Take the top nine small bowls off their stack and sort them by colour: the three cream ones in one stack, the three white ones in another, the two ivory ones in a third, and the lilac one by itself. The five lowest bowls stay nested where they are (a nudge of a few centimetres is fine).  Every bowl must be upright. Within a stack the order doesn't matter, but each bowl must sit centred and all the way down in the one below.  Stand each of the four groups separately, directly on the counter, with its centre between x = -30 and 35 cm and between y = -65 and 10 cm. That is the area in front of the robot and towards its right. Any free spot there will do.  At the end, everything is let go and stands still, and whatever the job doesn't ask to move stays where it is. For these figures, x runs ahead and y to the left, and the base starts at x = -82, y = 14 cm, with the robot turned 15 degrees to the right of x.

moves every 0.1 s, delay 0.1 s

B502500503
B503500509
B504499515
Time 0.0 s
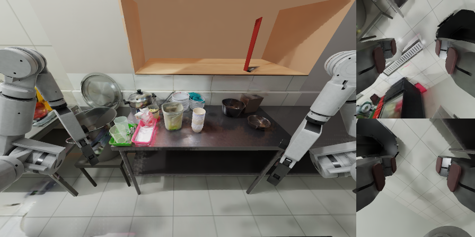C537 R608635320500600494576504564101e650590307 L385637342503600493576493435102e358594313 E500536

B505499519
B506499521
B507499522
B507499523
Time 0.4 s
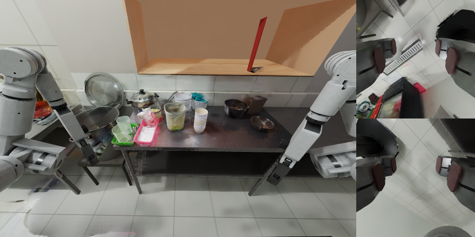C537 R607635321500600494576504565101e650590307 L385637342503600493576493435102e357594312 E500536

B507499523
B507499523
B507499523
B507499524
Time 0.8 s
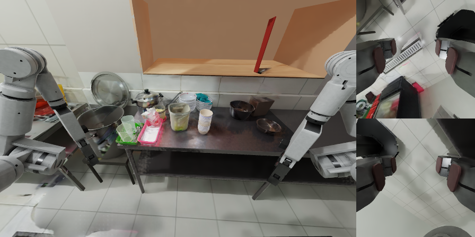C536 R614631323500600494576504565101e657586310 L392633343503600493576493436102e364590314 E500536

B506498524
B506498524
B506498524
B507499524
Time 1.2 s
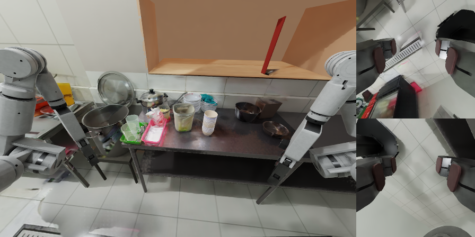C536 R614628327500600494576504565101e657583313 L392630347503600493576493435102e364588317 E500536

B507499523
B507499524
B507499523
B506499524
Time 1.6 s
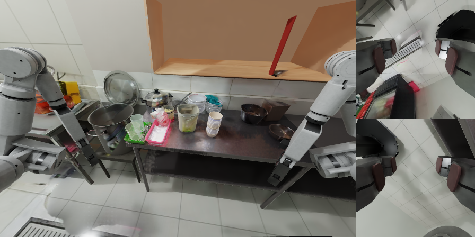C536 R614628327500600494576504565101e657583313 L392630347503600493576493435102e364588317 E500536

B506499524
B506499524
B507499524
B507499523
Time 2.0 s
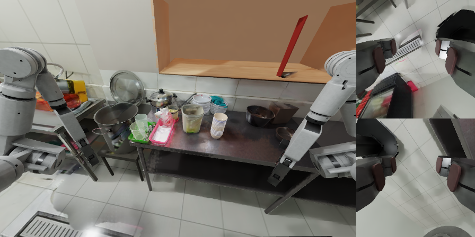C536 R613630322500600494576504565101e656585308 L390632343503600493576493435102e363589313 E500536

B507499523
B507499523
B507499523
B507499524
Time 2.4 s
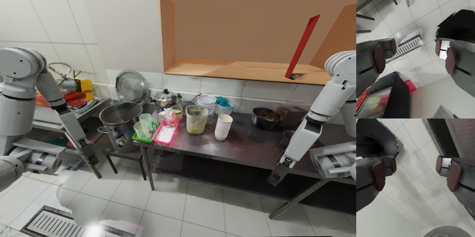C536 R613630322500600494576504565101e656585308 L391632343503600493576493435102e363589313 E500536

B507499524
B506500524
B506500524
B506500524
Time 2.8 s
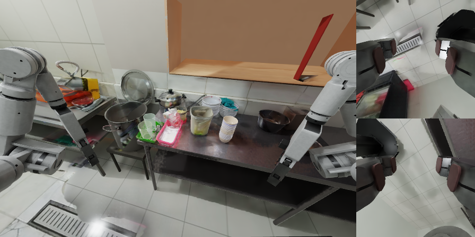C536 R614628322500600494576504565101e657583308 L392630341503600493576493436102e365588312 E500536

B507500524
B507500523
B507500523
B507500523
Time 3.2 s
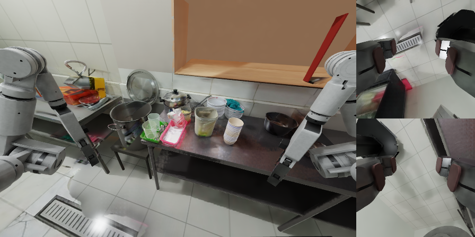C536 R611629326500600494576504565101e653584312 L388631345503600493576493436102e361588315 E500536

B507500523
B507500524
B507500524
B507500524
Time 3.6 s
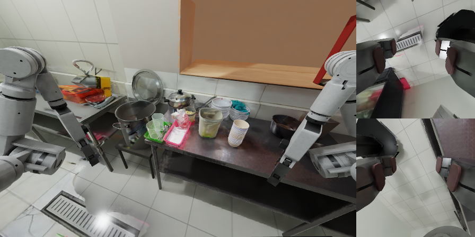C536 R610629326500600494576504565101e653584312 L388631345503600493576493436102e361588315 E500536

B507500524
B507500524
B507500523
B507499523
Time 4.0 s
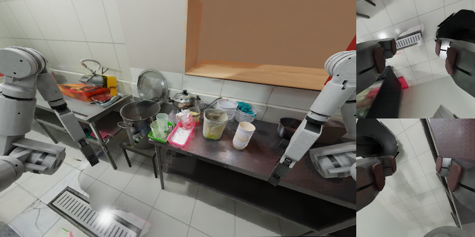C536 R611634325500600494576504565101e654589312 L389636346503600493576493435102e362593316 E500536

B507499523
B507499523
B507500524
B507500524
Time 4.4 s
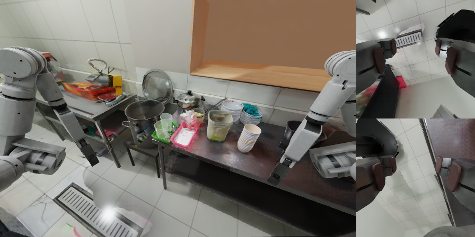C536 R611634325500600494576504565101e654589312 L389636346503600493576493435102e362593316 E500536

B507500524
B507500524
B507500524
B507500523
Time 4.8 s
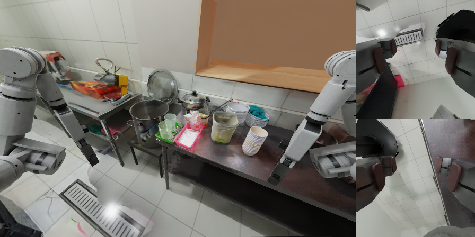C536 R611629323500600494577504564101e654584309 L389631346503600493575493435102e361588317 E500536

B507500524
B507499523
B507499523
B505499518
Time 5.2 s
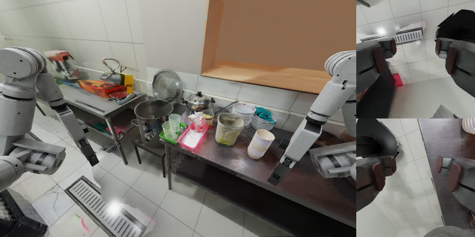C536 R611629323500600494577504564101e654584309 L389631346503600493575493435102e362588317 E500536

B504500512
B503500508
hold
hold
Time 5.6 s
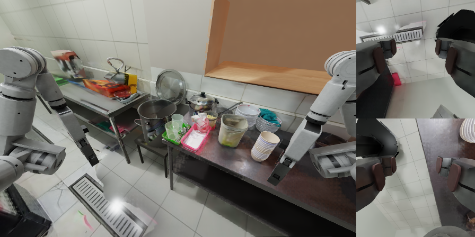C536 R612629324500600494576504564101e655584310 L390631346503600493576493435102e362588317 E500536

hold
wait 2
R500497503e500497501
R499490512500503500500e500488504
R499481523500506500500e499475507
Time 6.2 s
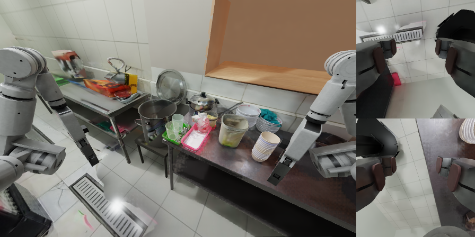C536 R612628325500600494577504564101e655582311 L390631347503600493576493435102e362588317 E500536

R500472531500508500500e499464508
R503465537500510499500e499455508
R507460541501512499500e498449506
R511456542502514499500e498445502
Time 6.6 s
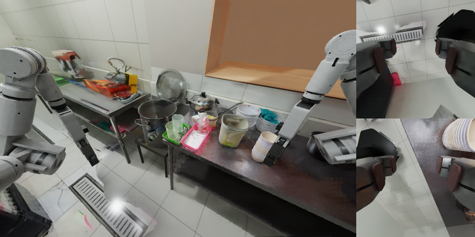C536 R612616339500600494585504553101e654566314 L390631347503600493576493435102e362588317 E500536

R515455538503514499500e498445498
R519455534503515499500e498447494
R521458529503514499500e498451492
R520464521503512499500e498460490
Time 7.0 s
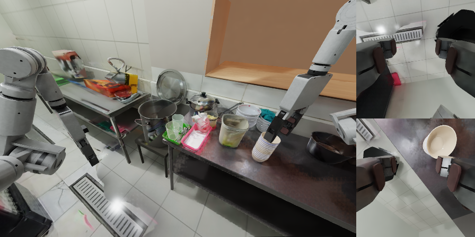C536 R619597355500600497594501534101e653545313 L390631347503600493576493435102e362588317 E500536

R516472514503509500500e499471491
R511483508502506500500e500483494
R504494503e500493498
hold
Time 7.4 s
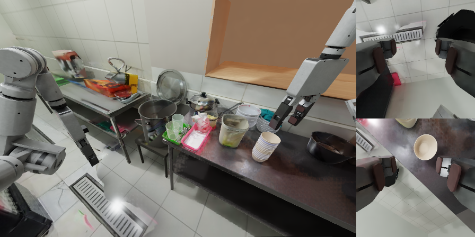C536 R625587361500600500597500523101e653534310 L390631347503600493576493435102e362588317 E500536

hold
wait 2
R504516507e504510501
R512551522e512531502
R519576528e517546501
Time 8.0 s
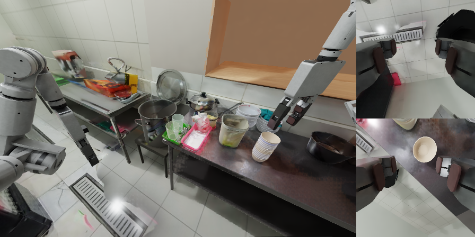C536 R626593364500600501597500523101e654536310 L390631347503600493576493435102e362588317 E500536

R518564518e513538500
R508530506e506518499
R502506501
hold
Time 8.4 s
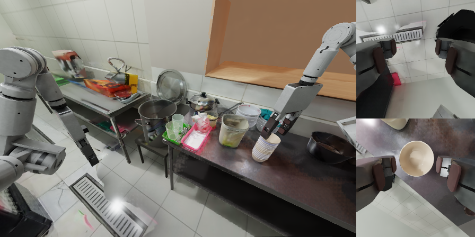C536 R631613371500600500598500522101e658548310 L390631347503600493576493435102e362588317 E500536

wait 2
R500503500e501502500
R501508501e502506499
R501509501e502506500
R500505500e501503500
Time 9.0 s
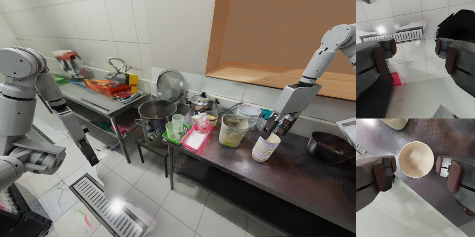C536 R631615371500600500597499523101e658549310 L390631347503600493576493435102e362588317 E500536

hold
hold
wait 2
R499505500
R498510499
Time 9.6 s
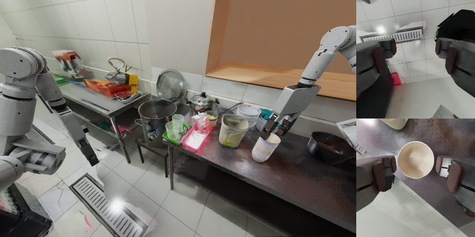C536 R631616371501600500597499523101e659550310 L390631347503600493576493435102e362588317 E500536

R499513499
R500514500
R501510500
R501505499500500500483
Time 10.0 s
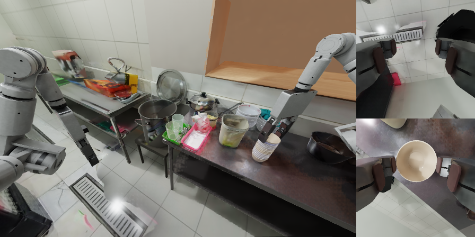C536 R631621371501600500597499523101e660554310 L390631347503600493576493435102e362588317 E500536

R500502500500500500483
R500501500500500500505
hold
R500500500500500500505
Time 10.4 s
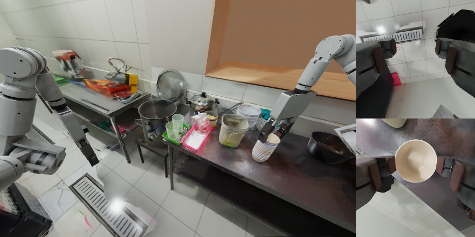C536 R631622371500600500597500523084e660554309 L390631347503600493576493435102e362588317 E500536

hold
hold
R500500500500500500506
hold
